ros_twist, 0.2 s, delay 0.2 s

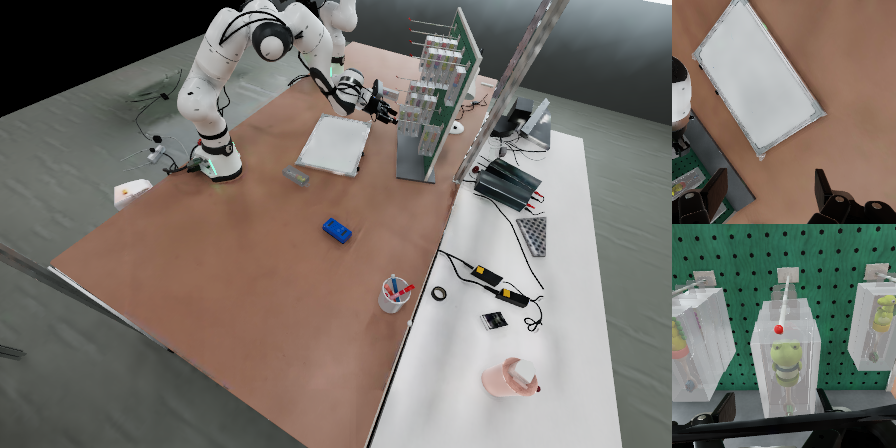R 590 29 182, 86 35 -37, 37 -93 0, 72. L 83 104 412, 40 -11 -91, -83 38 -41, 75. Camera 851 -1152 876, -24 55 -80, 88 47 6

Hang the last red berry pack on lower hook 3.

right_twist: {linear: {x: -0.051, y: -0.033, z: 0.076}, angular: {x: -0.04, y: 0.03, z: 0.00}}
right_gripper: {position: 0.072}
left_twist: {linear: {x: 0.019, y: 0.015, z: -0.037}, angular: {x: 0.12, y: 0.08, z: -0.24}}
left_gripper: {position: 0.076}
